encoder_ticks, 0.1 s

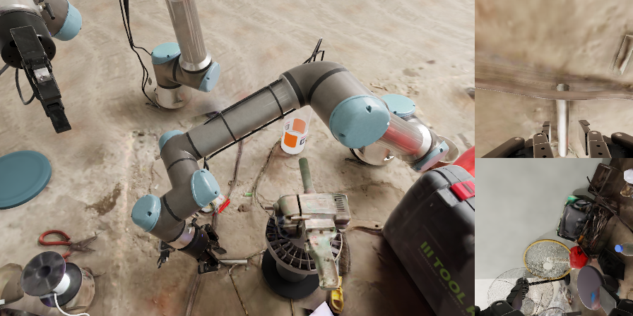R joints 84 -80 75 -138 -37 -127, 690 -135 605, 57 74 -37, -13 -36 -92, 88. L joints 43 -39 58 -80 -79 -161, 590 53 29, -19 47 -86, -93 -37 0, 36. Camera 926 230 943, -59 -23 -78, -36 93 0
3003,1143,2899,475,1623,602,88,2542,1606,2705,1133,1148,217,36

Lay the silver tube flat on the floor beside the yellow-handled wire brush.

3003,1143,2899,475,1623,602,87,2543,1602,2719,1122,1149,219,35
